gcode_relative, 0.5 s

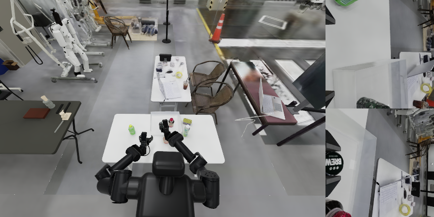R 630 32 140, 87 23 -43, 26 -97 0, 39. L 502 189 98, 86 -1 -50, -1 -100 -1, 95. Camera -85 22 1290, 62 1 -78, 3 -100 1

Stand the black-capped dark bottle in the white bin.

T1 G91 G1 X-0.2 Y0.1 Z-8.2 A0.3 B0.0 C-0.1 S0.0
T2 G91 G1 X0.0 Y-0.6 Z0.0 A0.0 B0.0 C0.0 S94.9
